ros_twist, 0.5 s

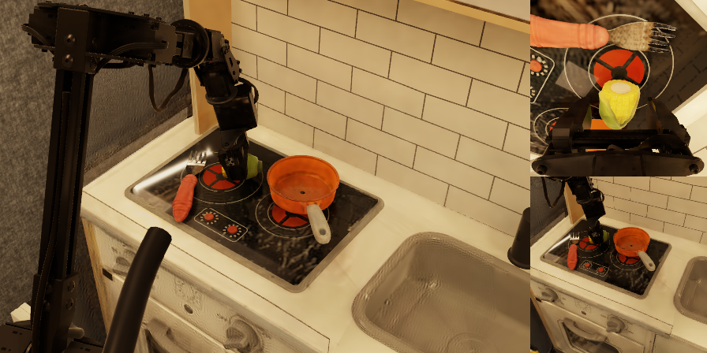R 375 130 36, 14 -14 -98, 80 60 2, 52. Camera -141 -328 564, 60 48 -63, 63 -78 0

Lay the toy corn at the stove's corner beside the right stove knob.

twist: {linear: {x: 0.001, y: 0.001, z: -0.023}, angular: {x: 0.01, y: -0.02, z: -0.02}}
gripper: {position: 0.021}
